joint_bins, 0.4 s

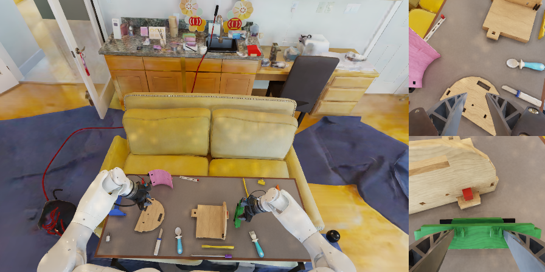R joints -46 -32 33 -93 19 35 57, 436 -164 281, 13 46 -88, 96 -28 0, 62. L joints 15 -9 -15 -92 -27 29 -74, 416 326 408, 16 -39 -91, -93 -37 0, 25. Camera -59 54 1451, 67 1 -74, 5 -100 3

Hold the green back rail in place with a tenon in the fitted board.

113 147 147 107 152 119 110 67 138 143 127 111 91 120 160 81
